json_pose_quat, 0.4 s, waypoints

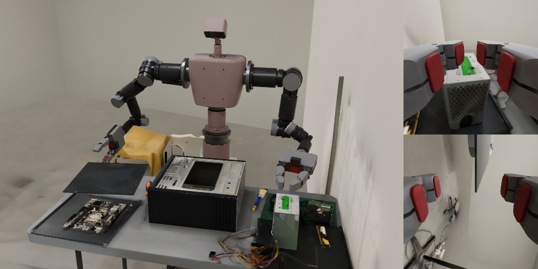R 199 -644 4, 96 -9 -25, 25 -2 97, 106. L 676 416 204, 98 -18 -11, -18 -98 0, 27. Camera 2072 432 912, -91 -23 -34, -24 97 0
{"right": {"position": [0.199, -0.644, 0.004], "rotation": [0.453, 0.586, 0.532, 0.410], "gripper": 0.106}, "left": {"position": [0.676, 0.416, 0.204], "rotation": [0.061, 0.742, -0.068, 0.665], "gripper": 0.027}}

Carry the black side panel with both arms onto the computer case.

{"right": {"rotation": [0.454, 0.586, 0.533, 0.410]}, "left": {"position": [0.677, 0.416, 0.241], "rotation": [0.058, 0.740, -0.065, 0.667], "gripper": 0.106}}
